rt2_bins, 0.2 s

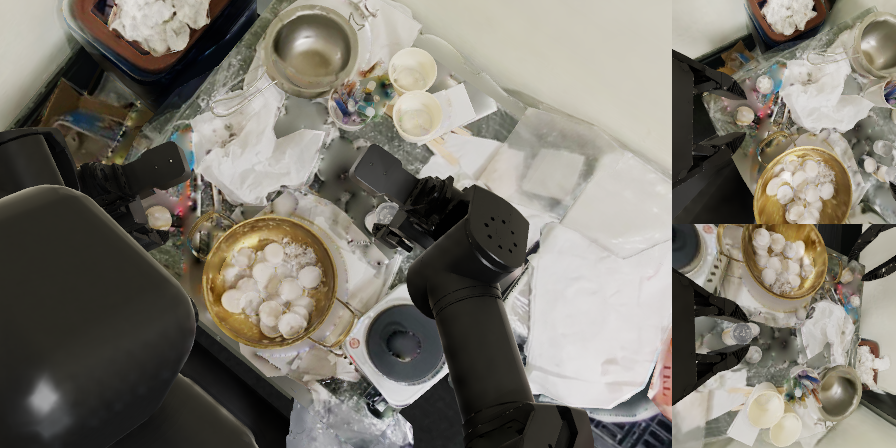R 405 -47 63, -5 36 -93, 99 15 0, 37. L 195 215 41, 21 -12 -97, -49 -87 0, 58. Camera 133 -174 1351, 16 14 -98, 64 -77 0

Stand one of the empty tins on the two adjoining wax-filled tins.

0 128 124 126 128 129 131 165 128 128 128 128 128 128 102
